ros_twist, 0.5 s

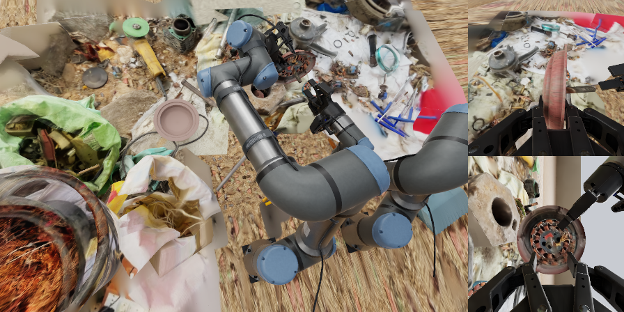R 569 -80 212, 95 27 -15, 15 3 99, 53. L 681 -7 231, 12 -71 -69, -99 -15 -2, 29. Camera 143 426 1051, 25 -18 -95, -24 -96 12

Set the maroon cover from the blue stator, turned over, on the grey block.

right_twist: {linear: {x: -0.050, y: -0.115, z: 0.052}, angular: {x: -0.19, y: 0.56, z: 0.09}}
right_gripper: {position: 0.053}
left_twist: {linear: {x: 0.006, y: 0.040, z: -0.008}, angular: {x: -0.19, y: -0.67, z: -0.43}}
left_gripper: {position: 0.000}
